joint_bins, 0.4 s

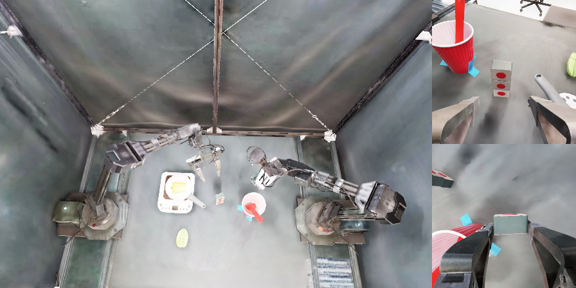R joints -33 -17 43 11 41 0, 153 -185 128, 11 38 -92, 78 -61 -16, 35. L joints 40 35 -14 125 -91 -67, 148 8 135, -77 -35 -53, -43 90 3, 58. Camera -220 5 1234, 43 -1 -90, 2 -100 2

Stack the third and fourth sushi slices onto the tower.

169 133 105 91 153 210 81 129 129 127 128 127 127 216
